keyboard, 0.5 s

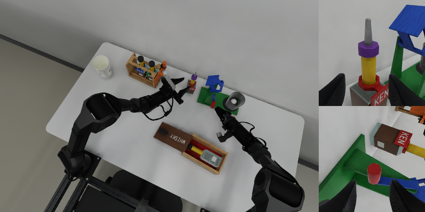R 278 787 259, -44 36 82, -44 -88 16, 35. L 120 743 380, 84 11 54, 54 2 -84, 44. Camera 869, 0 94 34, 100 0 0

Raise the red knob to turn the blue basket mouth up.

L> d6 f11 w3 i2 e1 l5 x1
